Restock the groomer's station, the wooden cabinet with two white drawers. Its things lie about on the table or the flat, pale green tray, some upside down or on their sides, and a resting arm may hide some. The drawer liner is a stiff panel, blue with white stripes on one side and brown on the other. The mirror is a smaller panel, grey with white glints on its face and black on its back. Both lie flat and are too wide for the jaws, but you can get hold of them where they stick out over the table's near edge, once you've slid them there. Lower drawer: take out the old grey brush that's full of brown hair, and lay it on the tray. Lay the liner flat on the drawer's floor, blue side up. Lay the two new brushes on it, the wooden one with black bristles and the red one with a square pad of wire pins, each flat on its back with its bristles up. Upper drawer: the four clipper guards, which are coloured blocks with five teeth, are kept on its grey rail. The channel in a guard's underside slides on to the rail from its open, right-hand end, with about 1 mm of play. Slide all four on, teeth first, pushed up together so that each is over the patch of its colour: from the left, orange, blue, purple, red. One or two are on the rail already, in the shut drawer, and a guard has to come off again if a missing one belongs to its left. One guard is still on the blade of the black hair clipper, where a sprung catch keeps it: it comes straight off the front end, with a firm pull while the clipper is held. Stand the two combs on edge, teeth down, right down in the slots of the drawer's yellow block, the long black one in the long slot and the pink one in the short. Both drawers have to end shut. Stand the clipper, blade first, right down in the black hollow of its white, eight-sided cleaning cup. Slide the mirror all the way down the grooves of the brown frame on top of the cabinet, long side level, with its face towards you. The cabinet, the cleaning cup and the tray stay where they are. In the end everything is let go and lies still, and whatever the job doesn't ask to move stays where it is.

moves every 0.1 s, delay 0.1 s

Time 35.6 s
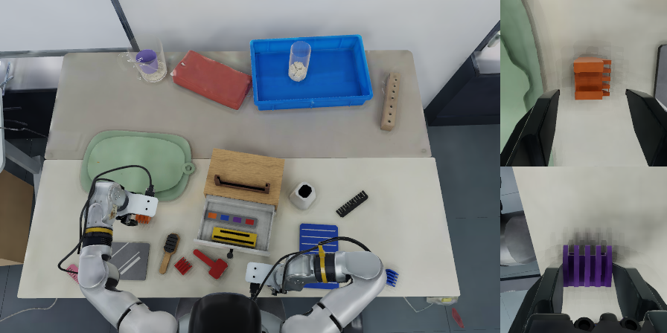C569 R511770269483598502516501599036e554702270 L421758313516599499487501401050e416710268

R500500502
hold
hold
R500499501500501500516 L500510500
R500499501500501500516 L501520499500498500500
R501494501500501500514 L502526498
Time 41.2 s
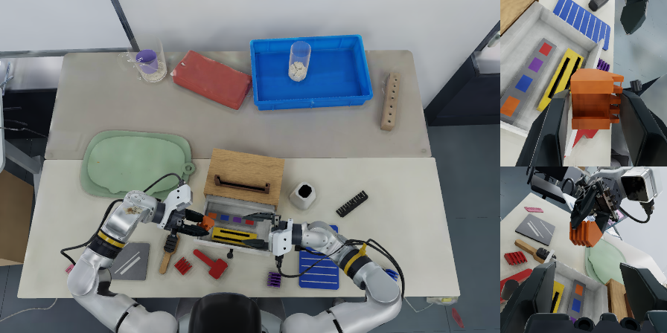C569 R490726294401510510504451587050e562707258 L471728299586548484512450414034e414706265

R501491504505500502500 L516486496486495481490
R500496502 L516487497487495481490
R500496501 L515488498487496480490
R500496501 L514489499487496480490
R500497501 L512489500488496479490
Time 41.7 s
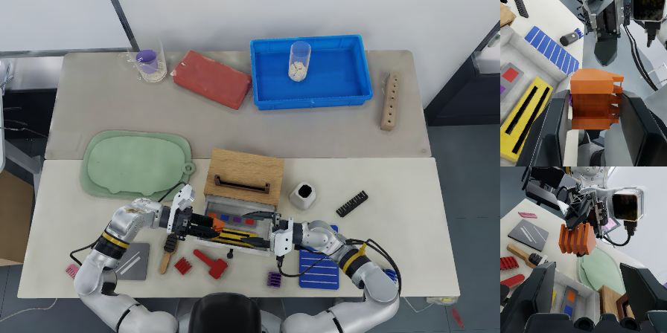C569 R490724295401506510505448585050e562709259 L477725297596520483502430428034e414712265

L511489501489496480490
L507490501493497486490
L506491502494497486490
L507491502492497484490
L506493502493497486490
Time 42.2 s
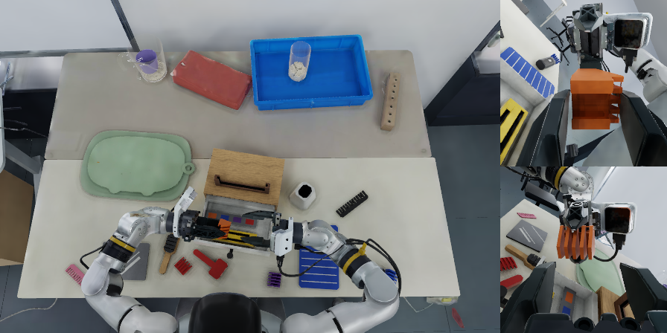C569 R490724295401505510506447585050e562709259 L481724297599496486488421440034e416719264

L505492503493498485490
L506491503491498483490
L505492502493499486490e511522497
L502494501497499493490e507515496
L499496501
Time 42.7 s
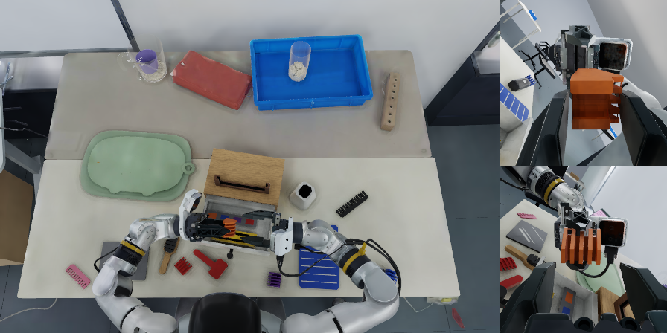C569 R490723295401505510506447585050e562709259 L484722298596474491473418450034e419725263

L499498500
hold
hold
hold
hold
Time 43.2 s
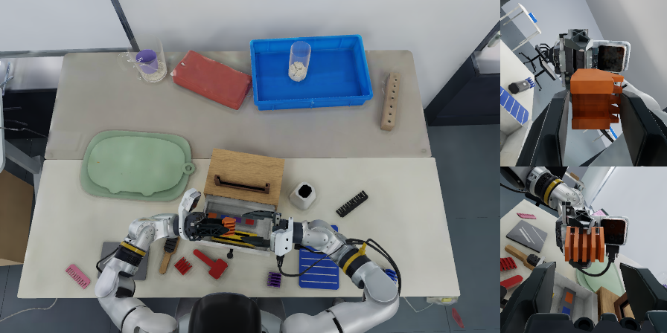C569 R490723295401505510506447585050e562709259 L484722298596474492474418449034e420727263

hold
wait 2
R493500499
R487499499
R484500498500500501500
R490502498
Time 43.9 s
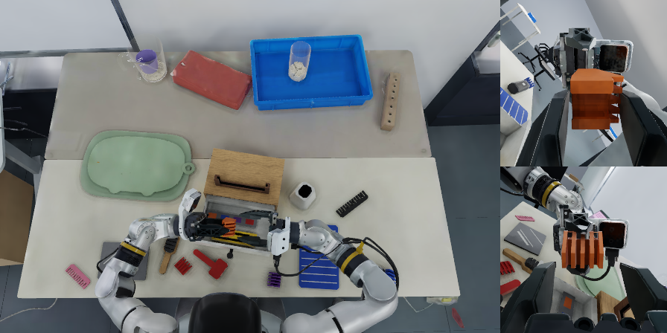C569 R487723295401504510506447585050e561709260 L484722298596474491473418449034e420727263

R492502499
R492502499
R490502499
R491502499
R491502500
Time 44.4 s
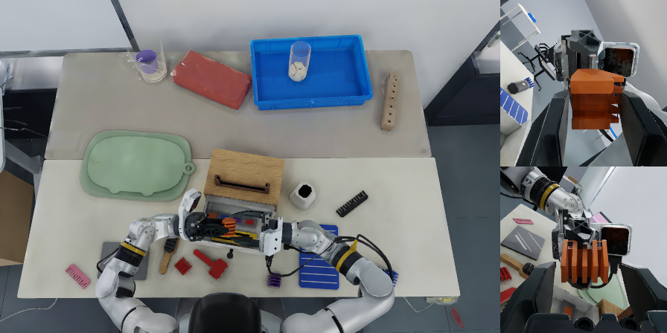C569 R483723295401503510507447585050e560710261 L484722298596474491473418449034e420727263

R492502500
R495503499
R498503499
R499502499
R499502499
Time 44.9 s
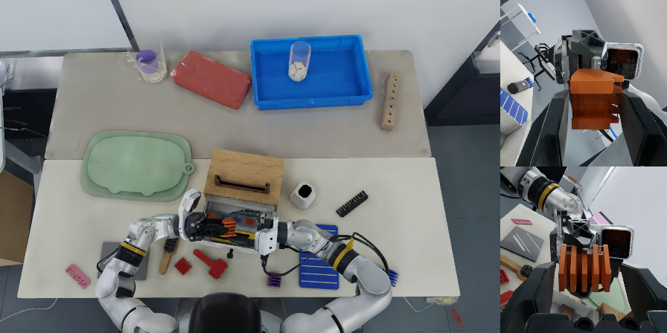C569 R481723295401503510507447585050e559711263 L484722298596474491473418449034e420727263

R499502499
R499502499
R499502499
hold
R500501499500500500460
R500500499500500500460
R500500499500500500463
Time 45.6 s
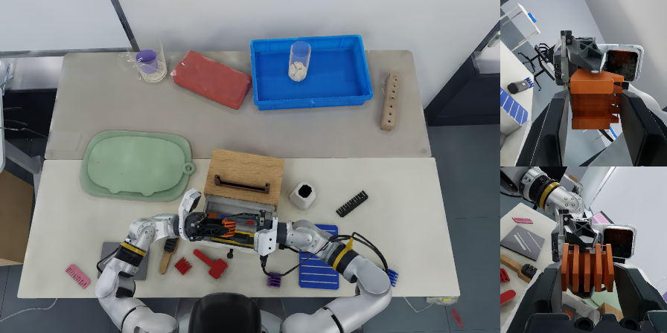C569 R481723295401504510507447584037e559711263 L484722298596474491473418449034e420727263

R500500500500500500465
R500500500500500500465
R500500500500500500465
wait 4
L498501501500500500514
L495501501500500500513
R501500501499501499490 L483505502500499500511
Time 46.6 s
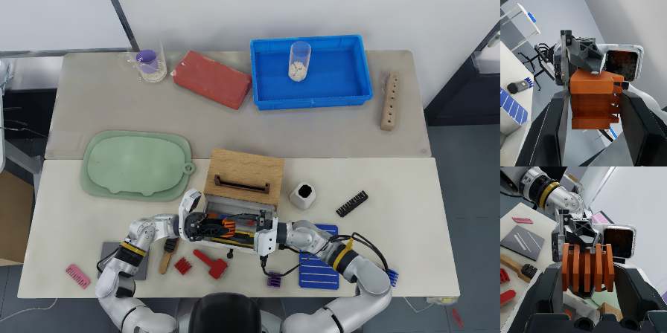C569 R481723295401504510507447584036e559711263 L484722298596474491473418449040e419727263

R503501501498501498490 L471509503
R509505506495504493490 L464514506503496504500
R515507510492506489490 L463516508506493507500
R518511512490508485490 L465518509510490511500
R518513511488508483490 L467517511512488512500
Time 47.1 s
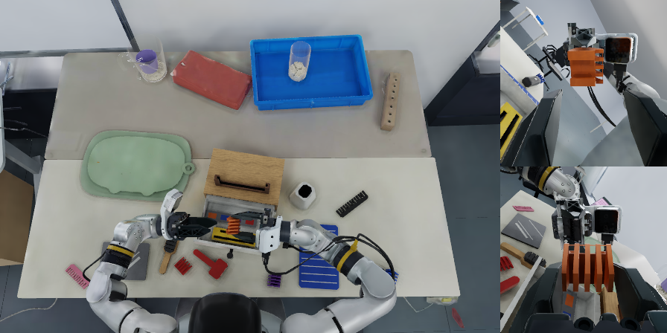C569 R484725297402514515506450587036e561707261 L471726300598478495479419444045e416724260

R517516509487508482490 L469515512515488513500e492497489
R517517508486509482490 L470514513515488513500
R515517505486509482490 L472513513516488513500
R515516504486509482490 L474512513517489513500
R515516503487508481490 L477511512517489512500
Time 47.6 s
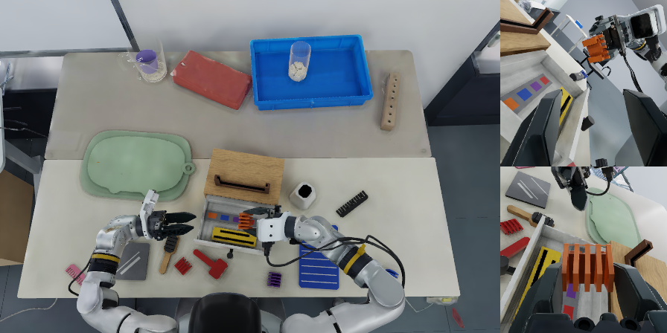C569 R491730300412543521505464593036e562700259 L459733304599496509504431428045e412723255

R515515503487508481490 L479510512517489513500
R516514503487508480490 L481510512517489513500
R515514503487508480490 L483508511518490513500
R515514503487508480490 L485507510518491513500
R515513503487508480490 L486506509518491514500
